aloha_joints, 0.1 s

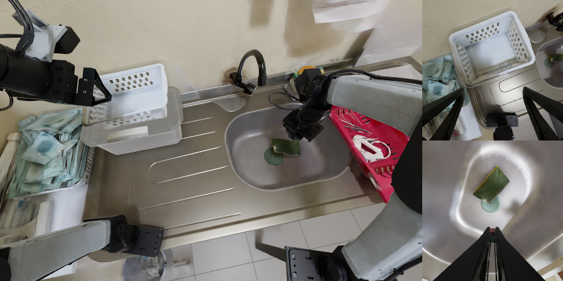R joints 10 115 81 -53 2 53, 376 -213 189, 6 -3 -100, -68 -73 -2, 10. L joints 12 77 99 -85 5 12, 270 321 466, 47 1 -88, -1 -100 -2, 98. Camera 49 3 716, 47 11 -87, 13 -99 -6
[0.217, 1.337, 1.736, -1.487, 0.089, 0.215, 1.00, 0.177, 2.004, 1.421, -0.932, 0.038, 0.927, 0.10]

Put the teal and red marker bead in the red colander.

[0.217, 1.337, 1.736, -1.487, 0.089, 0.215, 1.00, 0.060, 1.956, 1.638, -1.134, 0.082, 0.754, 0.05]
